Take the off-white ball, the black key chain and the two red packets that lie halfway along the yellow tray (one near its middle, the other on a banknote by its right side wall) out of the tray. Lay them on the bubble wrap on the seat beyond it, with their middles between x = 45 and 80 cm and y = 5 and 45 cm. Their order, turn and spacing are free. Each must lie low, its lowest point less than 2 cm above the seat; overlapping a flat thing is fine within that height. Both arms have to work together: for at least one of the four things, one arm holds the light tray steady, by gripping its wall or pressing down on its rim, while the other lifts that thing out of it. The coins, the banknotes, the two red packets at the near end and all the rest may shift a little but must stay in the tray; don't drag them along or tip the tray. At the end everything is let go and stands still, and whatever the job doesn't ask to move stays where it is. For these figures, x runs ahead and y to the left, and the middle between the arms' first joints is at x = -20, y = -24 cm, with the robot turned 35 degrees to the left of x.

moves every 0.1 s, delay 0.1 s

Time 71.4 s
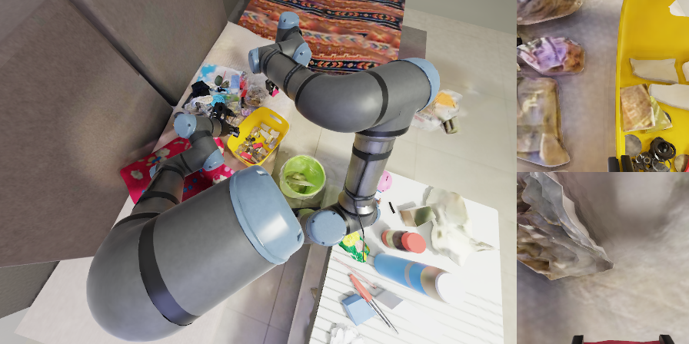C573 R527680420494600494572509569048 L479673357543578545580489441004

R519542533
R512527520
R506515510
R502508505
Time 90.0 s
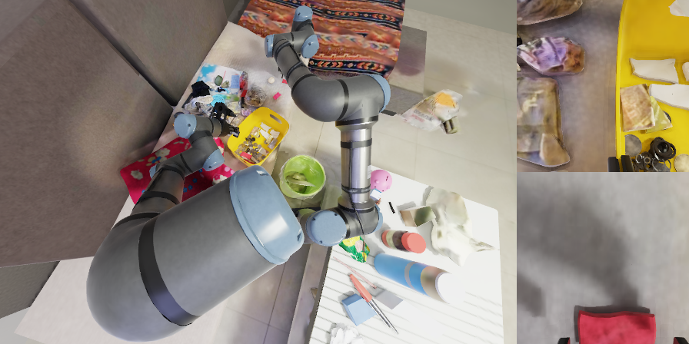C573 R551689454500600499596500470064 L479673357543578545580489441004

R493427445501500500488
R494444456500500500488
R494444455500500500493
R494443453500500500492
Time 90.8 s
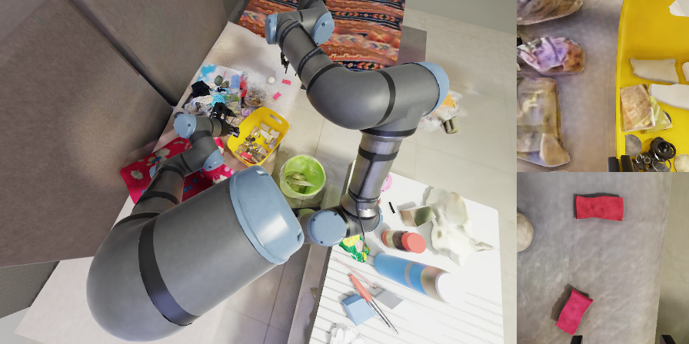C573 R547659431500600499596500471048 L479673357543578545580489441004

R495453460501500500493
R496456463
R497467473
R498478482
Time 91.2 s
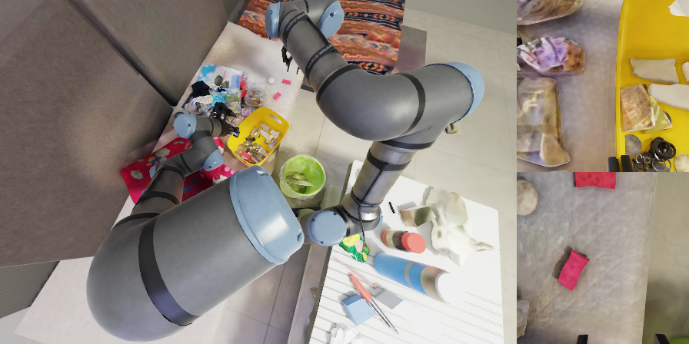C573 R546648421500600500596500471042 L479673357543578545580489441004

R499487489
R500492494
R500495497
R500496498
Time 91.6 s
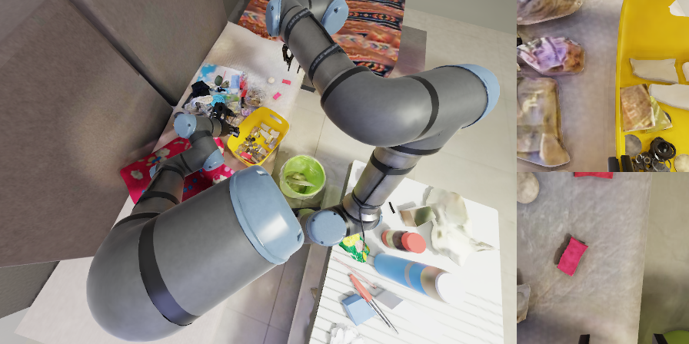C573 R546644418500600500596500471041 L479673357543578545580489441004

R500497499
hold
hold
hold
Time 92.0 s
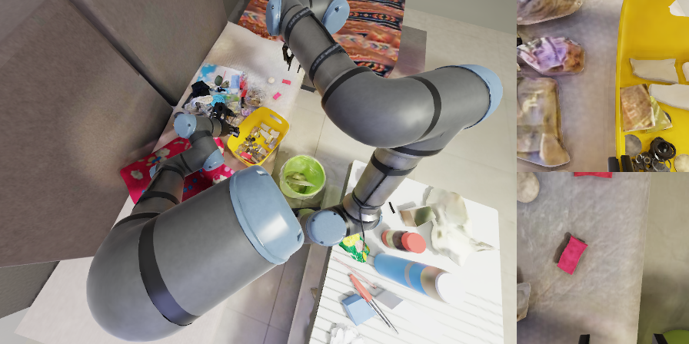C573 R546643417500600500596500471041 L479673357543578545580489441004

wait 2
R498502500500501500500
R494504497500503501500
R487507493500507501500
R478511487500511503500
R469515481501516504500
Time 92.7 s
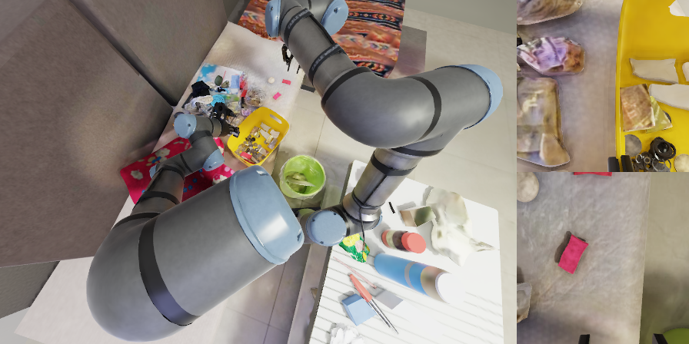C573 R545644416500600500595500468041 L479673357543578545580489441004

R460519474501520505500
R454523467501524506500
R449526460501527507500
R445528453500530508500
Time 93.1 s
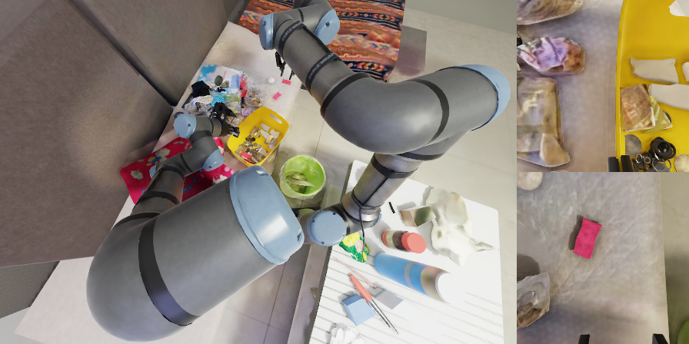C573 R536648411496600501589504454041 L479673357543578545580489441004

R444530447499532509500
R444532440498534510500
R446533435497535510500
R449533431496535511500
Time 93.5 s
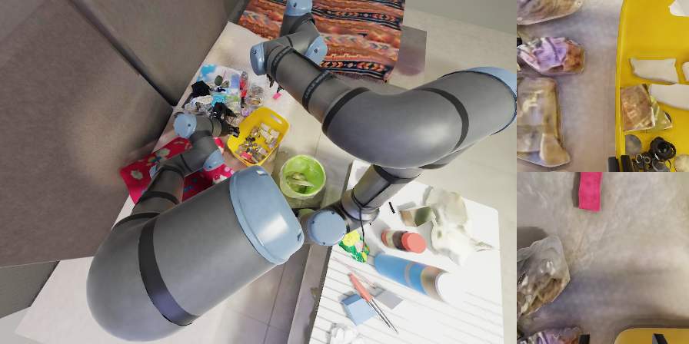C573 R523655399490599503573509432041 L479673357543578545580489441004

R453532428494535511500
R457531427493534510500
R462530427493532510500
R468528430492530509500
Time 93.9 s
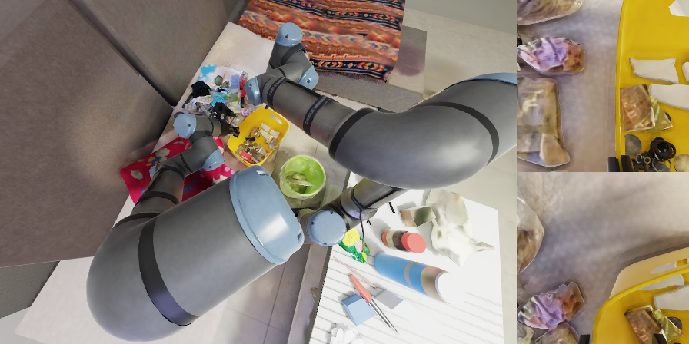C573 R511663382482598503550511414041 L479673357543578545580489441004

R473525434492528508500
R479522440493525507500
R483518447493521506500
R488515457494517505500
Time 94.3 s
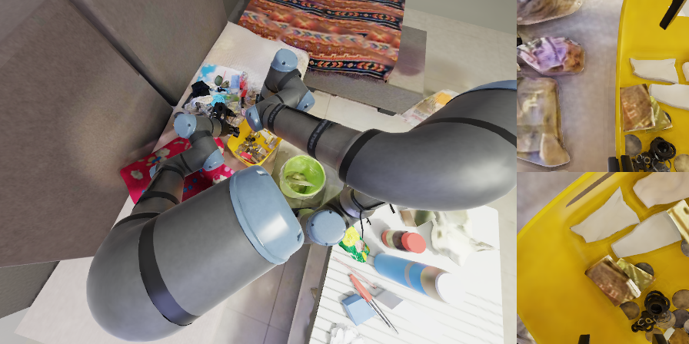C573 R504669366476597502527508404041 L479673357543578545580489441004

R491510468496512504500
R495507480497508503500
R497504488499504502500
R498502494
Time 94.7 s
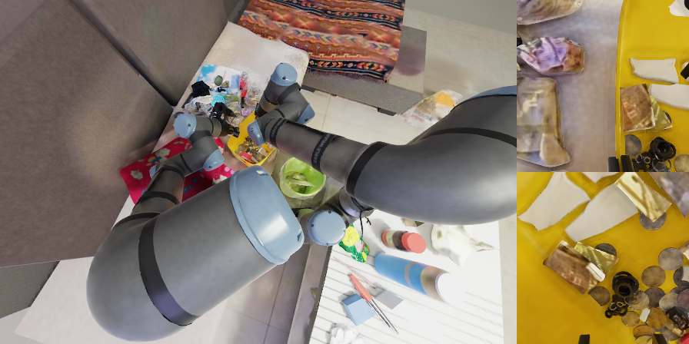C573 R502672358473596501515505401041 L479673357543578545580489441004

R499501497
hold
hold
hold
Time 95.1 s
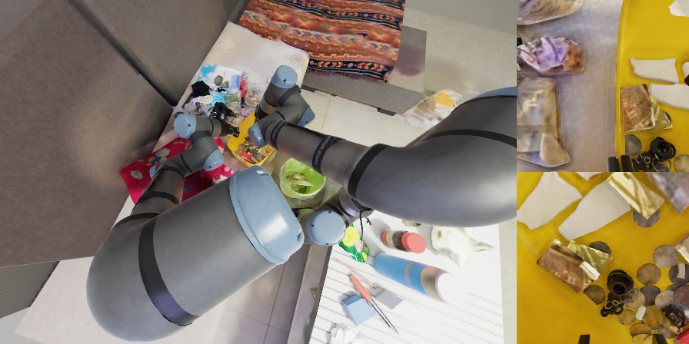C573 R502673356472596501514505401041 L479673357543578545580489441004

hold
R498506500500499499500
R497511499500498497500
R496517499500497496500
R496522499501496494500
R496523499501495494500
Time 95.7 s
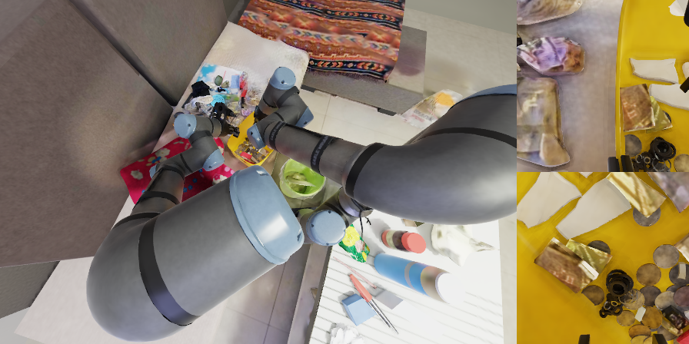C573 R501674356473596501515505401041 L479673357543578545580489441004

R496524499501495494500
R496525499501495494500
R496525499501495494500
R496526499501496494500
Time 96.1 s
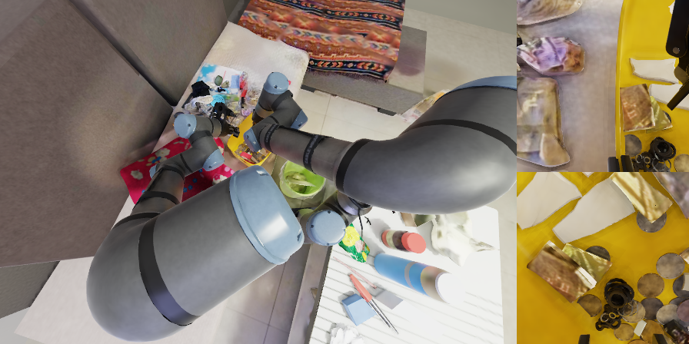C573 R499680356478598501520505402041 L479673357543578545580489441004

R496526499501496494500
R496526499501496495500
R496526499501496495500
R497521499501496496500
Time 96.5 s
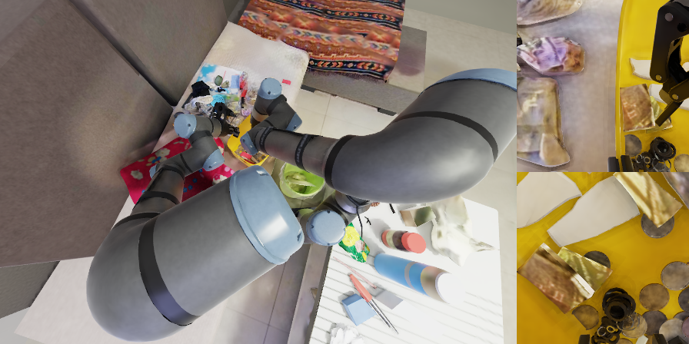C573 R498685356482598501523505403041 L479673357543578545580489441004

R497521499500497497500
R498522500500498498500
R497523500
R497525500
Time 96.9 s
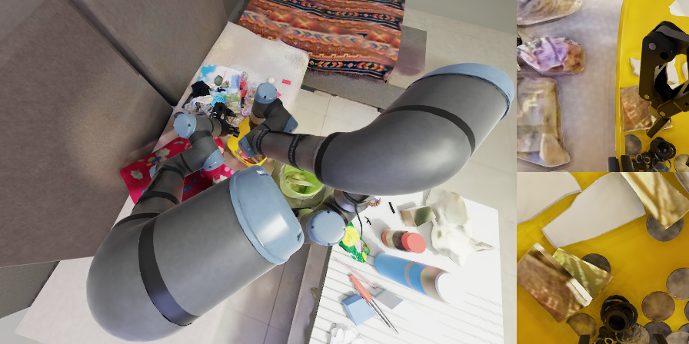C573 R497690355484599501526505403041 L479673357543578545580489441004

R497524500
R498521500
R499517501
R500512501
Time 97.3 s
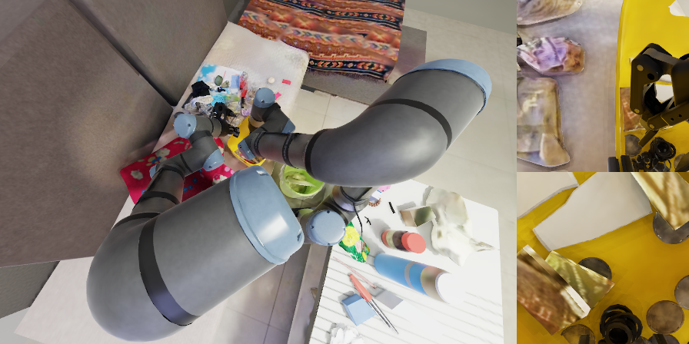C573 R496696355485599501526505404041 L479673357543578545580489441004

R500508501
R506506502
R512505503
R513503503
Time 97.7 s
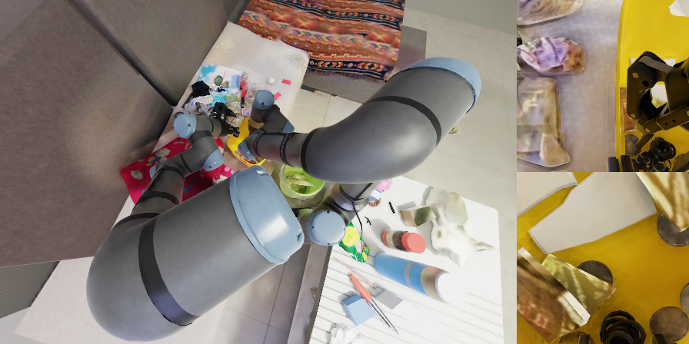C573 R496698355485599501526505404041 L479673357543578545580489441004

R511503503
R507502502
R504502501
R503501500
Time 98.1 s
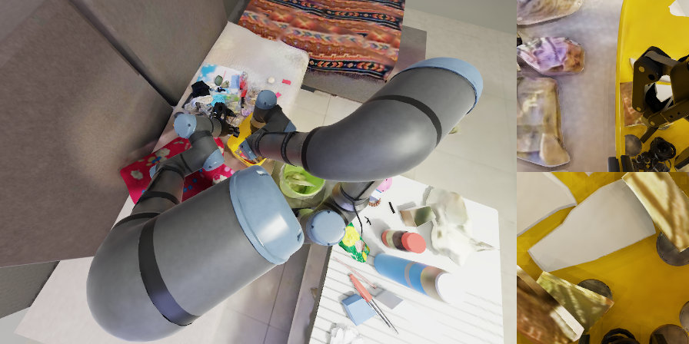C573 R499699356485599501526505404041 L479673357543578545580489441004

R502501500500500499460
R502500500500500499460
R501500500500500500460
hold
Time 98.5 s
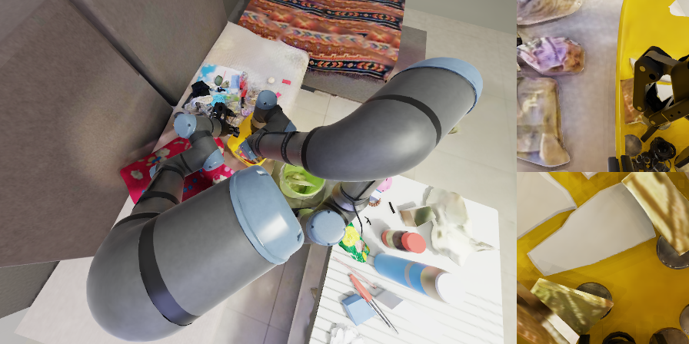C573 R499699356485599501526505404035 L479673357543578545580489441004

R500500500500500500471
R500500500500500500474
R500500500500500500474
R500500500500500500474
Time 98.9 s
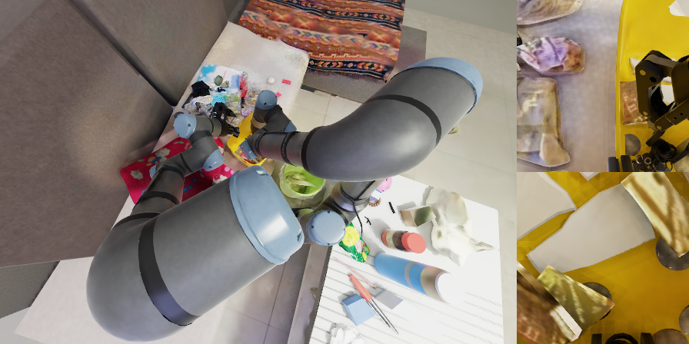C573 R499699356485599501526505404026 L479673357543578545580489441004

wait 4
R501494500
R502488500
R504471500
R506455500
R510439502500498499490
R515427503500496498490
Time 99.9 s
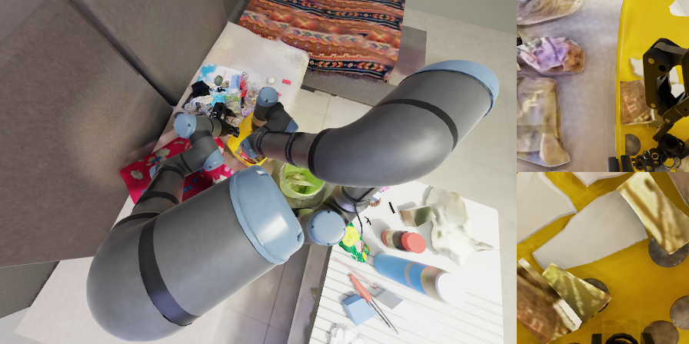C573 R501693356486599501526505404026 L479673357543578545580489441004

R521420506501492496490
R526416509501488494490
R530415511501485492490
R524434509501488493490
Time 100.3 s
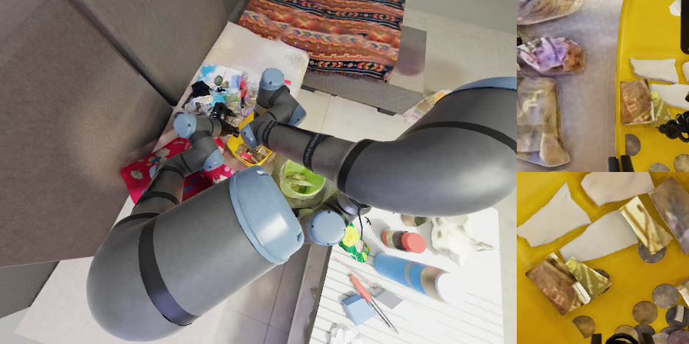C573 R505676357489599500532504405026 L479673357543578545580489441004

R525434509501487493490
R525437509501487493490
R525435510501487493490
R522444509500489494490
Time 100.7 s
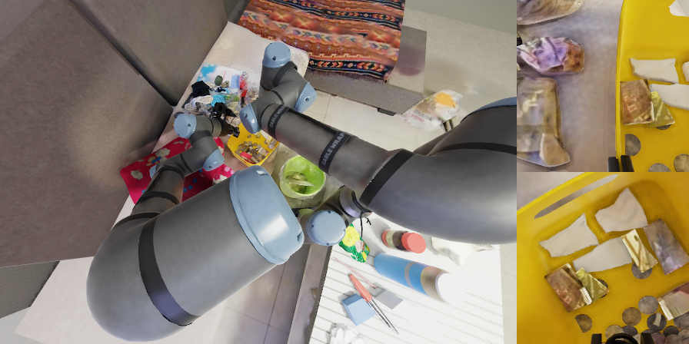C573 R511660359495600500542502409026 L479673357543578545580489441004

R518453508500491495490
R512468505500494496490
R507480503500496498490
R504488502
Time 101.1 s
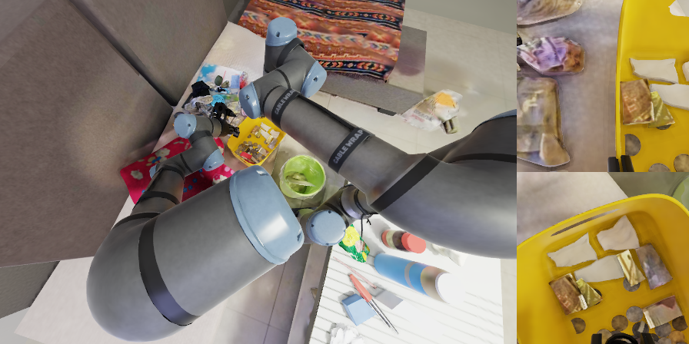C573 R516648361500600499550500413026 L479673357543578545580489441004

R502494501
R501496501
R500497501
R500498501
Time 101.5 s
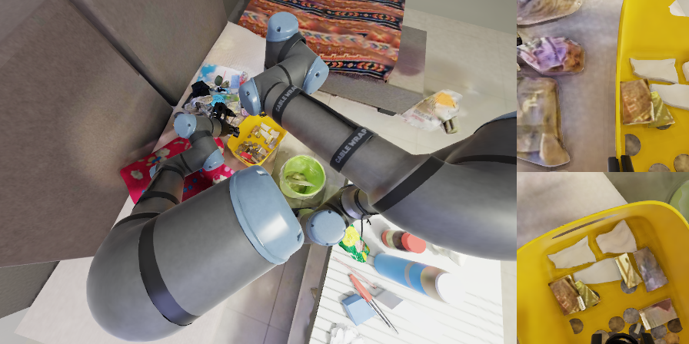C573 R517646361500600499551499414026 L479673357543578545580489441004

hold
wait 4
R499500503
R498501513500497500490
R496501529499494500490
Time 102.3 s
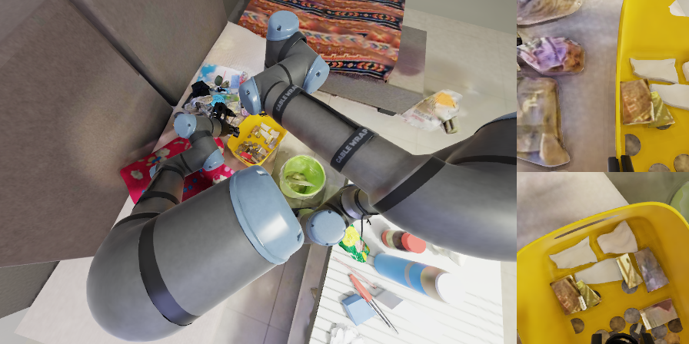C573 R516646362500600500551500414026 L479673357543578545580489441004

R495504547498490500490
R495508566497485501490
R497514584496482502490
R502523600496478502490
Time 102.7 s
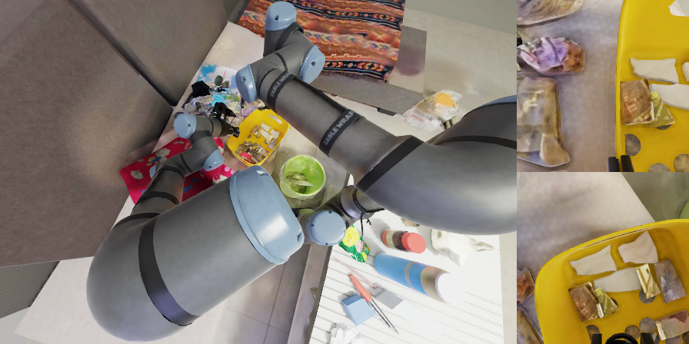C573 R515646372500600499557499418026 L479673357543578545580489441004

R509533612496476503490
R517544620496474504490
R516538593496479503490
R524546594496479504490
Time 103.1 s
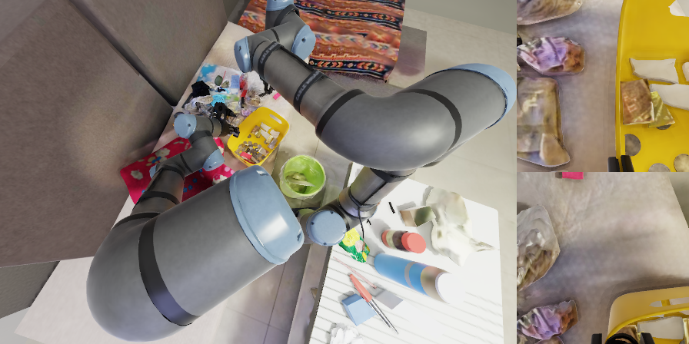C573 R517652397498600496572498430026 L479673357543578545580489441004

R532555594496478504490
R542565598497476505490
R536555576498481504490
R542561573498481505490
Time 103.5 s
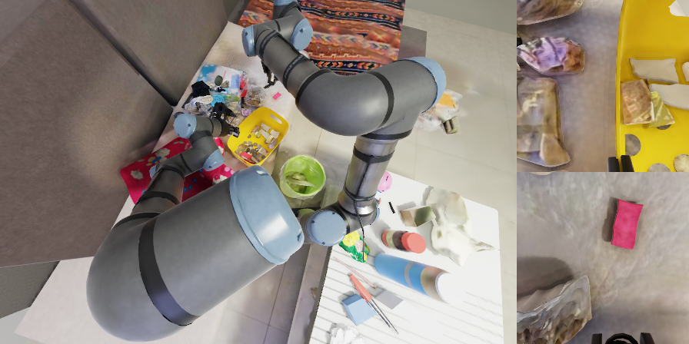C573 R523664420496600492583499445026 L479673357543578545580489441004

R546564567498481505490
R549567564498481505490
R550567557498482505490
R545560546499485504490
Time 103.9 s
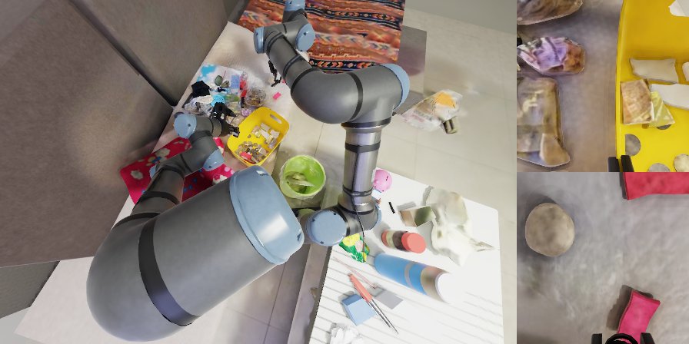C573 R534678438493599490591502459026 L479673357543578545580489441004

R535547533499489504490
R523532520499493502490
R513520511499496502490
R507511505
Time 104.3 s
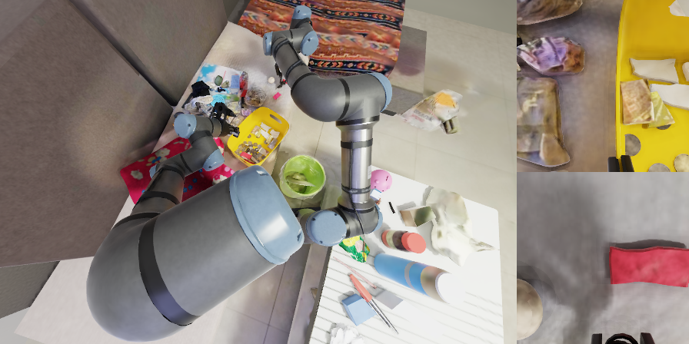C573 R543689447491599489595505468026 L479673357543578545580489441004

R503507502
R501505500
R500504499
R500503499
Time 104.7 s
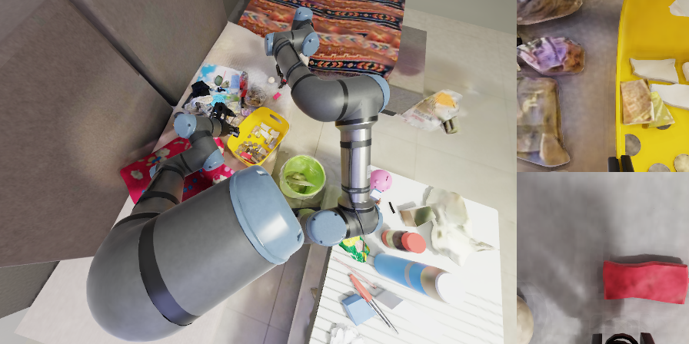C573 R544691448491599489595505469026 L479673357543578545580489441004

R500502499
hold
hold
R500503500
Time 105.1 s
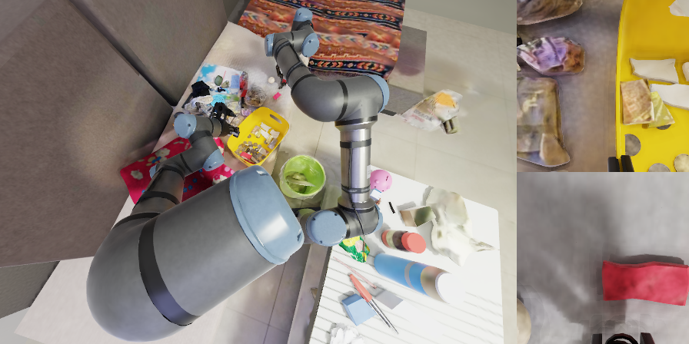C573 R544692448491599488595505470026 L479673357543578545580489441004

R500506500
R500508500
R500509500
R500507500500500500514 L500500500500500500535
R500504500500500500513 L500500500500500500536
R500502500500500500513 L500500500500500500536
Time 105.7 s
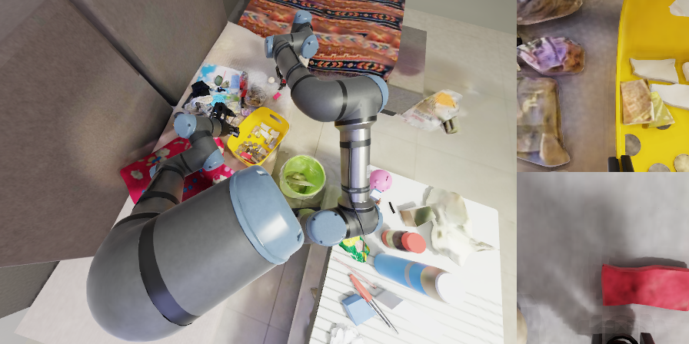C573 R544694448491599488595505470026 L479673357543578545580489441004

R500501500500500500513 L500500500500500500536
R500501500500500500513 L500500500500500500531
L500500500500500500515
hold
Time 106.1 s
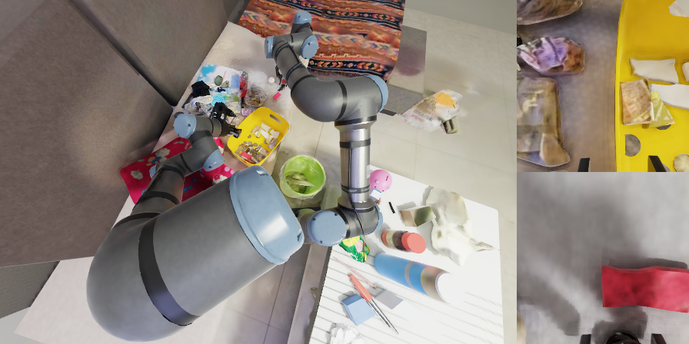C573 R544694448490599488595505470039 L479673357543578545580489441039

hold
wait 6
R500489500 L498493498500500500507
R500478499 L497486497500500500507
R501458491503500498517 L492468493500500500524
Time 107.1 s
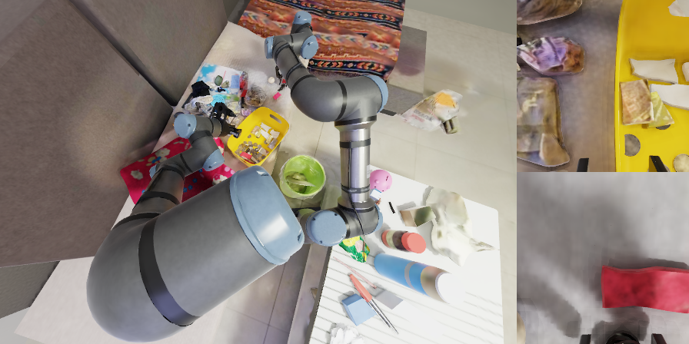C573 R544694448491599488595505470039 L479673357543578545580489441039

R502438484506500496517 L488453491500500500524
R503426474509500494539 L485440488500500500539
R503420466510500492539 L484433487500500500534
R503428466510500492539 L486439488500500500535
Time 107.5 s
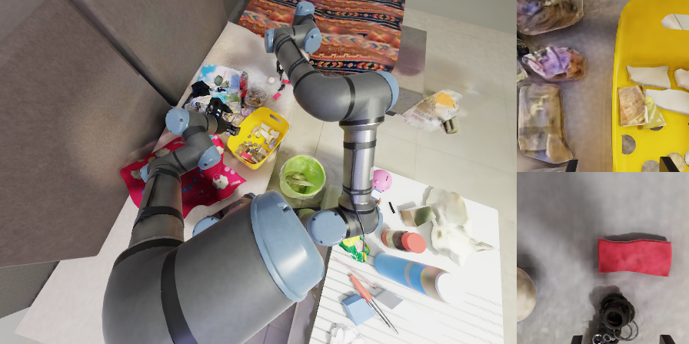C573 R545682444493599491595504470053 L477664355543578544580489442058

R503437469509500493532 L488448489500500500524
R502456478506500495522 L492464492501500500518
R501471486504500497510 L495477495501500500506
R500483492503500498500 L497488497501500500505
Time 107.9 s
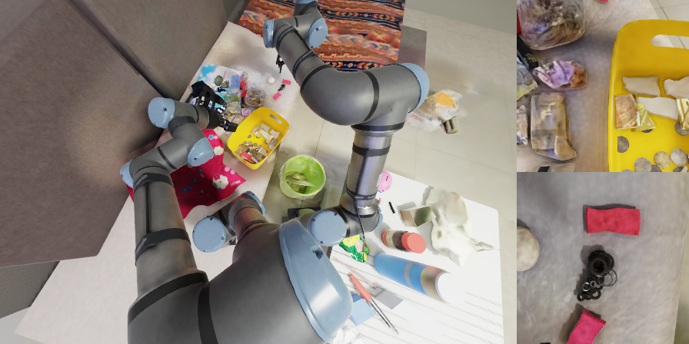C573 R546668437499600498595500470086 L474651352543578545580489441085

R500490496 L498494499
R499494499 L499497500
R499495500 L499498500
R499496500
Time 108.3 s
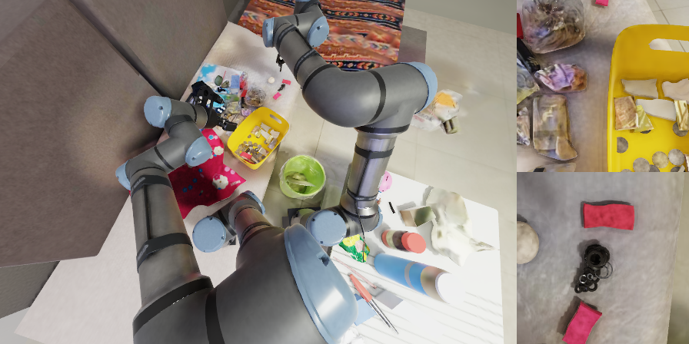C573 R546665435500600500595500470088 L473649352543578545580489441087

R500498500
hold
hold
hold
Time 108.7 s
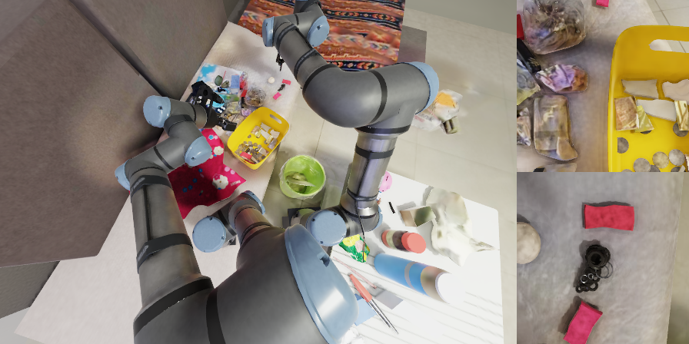C573 R545664435500600500595500470088 L473648352543578545580489441087

hold
hold
hold
hold
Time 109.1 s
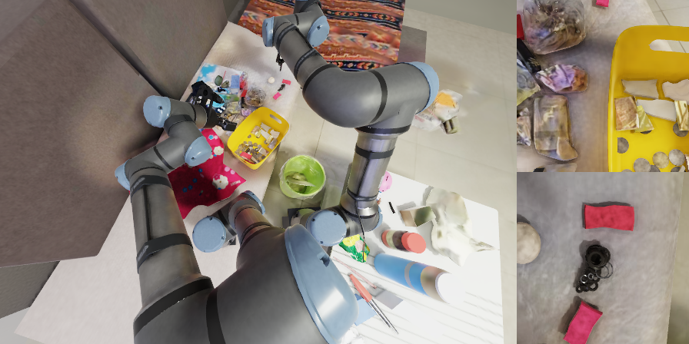C573 R546664435500600500595500470088 L473648352543578545580489441087

hold
hold
hold
hold
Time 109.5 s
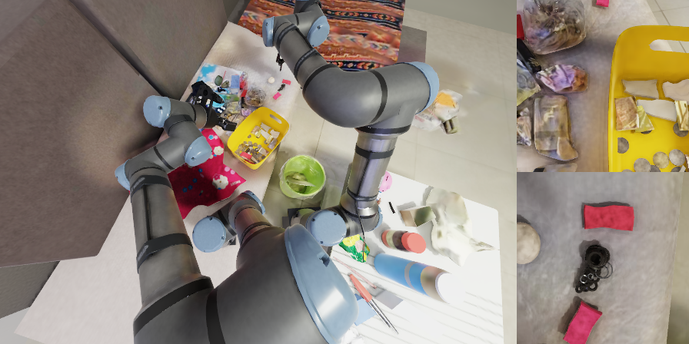C573 R546664435500600500595500470088 L473648352543578545580489441087

hold
hold
hold
hold
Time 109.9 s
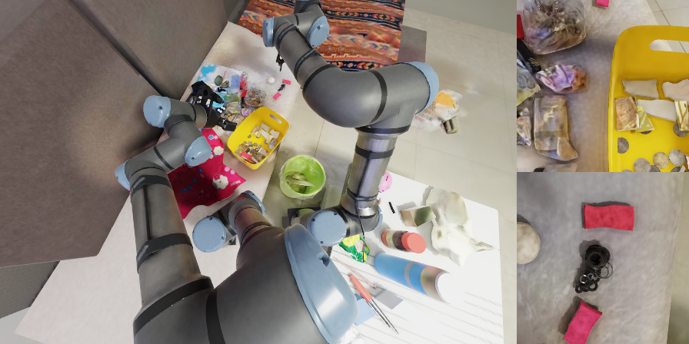C573 R546664435500600500595500470088 L473648352543578545580489441087

done
